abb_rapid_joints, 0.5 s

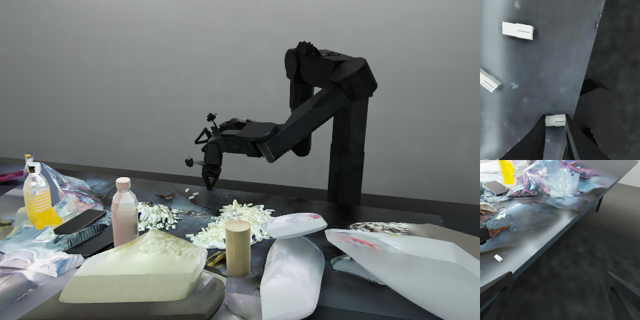R joints 3 6 -1 -112 -5 -1 43, 437 -236 126, 92 -2 -39, -1 -100 2, 99. L joints 58 -2 -92 70 74 44 -65, 453 -67 13, 11 -6 -99, -45 -89 0, 20. Camera 1005 1739 811, -33 -88 -34, -94 35 0
T_ROB_R: MoveAbsJ [2.8,5.6,-1.1,-112.3,-4.6,-0.8,42.6], vmax, fine, tool0;
T_ROB_R: g_MoveTo 99.4;
T_ROB_L: MoveAbsJ [58.2,-1.9,-91.7,69.8,73.6,44.2,-64.9], vmax, fine, tool0;
T_ROB_L: g_MoveTo 19.7;

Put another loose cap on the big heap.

T_ROB_R: MoveAbsJ [2.8,5.4,-0.9,-112.2,-4.3,-0.9,42.5], vmax, fine, tool0;
T_ROB_L: MoveAbsJ [60.8,-6.8,-91.5,75.9,73.6,42.8,-67.0], vmax, fine, tool0;
T_ROB_L: g_MoveTo 16.2;
